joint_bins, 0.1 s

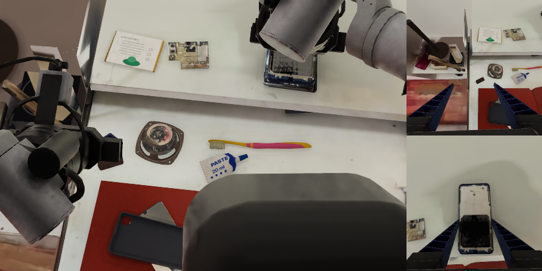R joints -100 -37 92 -62 -80 60 -25, 590 -126 156, 49 -8 -87, -16 -99 0, 76. L joints -25 56 -21 -131 32 80 43, 438 218 155, 66 -8 -74, -12 -99 0, 98. Camera -43 40 1071, 46 -1 -89, -3 -100 0

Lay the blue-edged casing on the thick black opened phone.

128 128 128 129 128 128 127 149 128 128 128 128 128 128 128 242
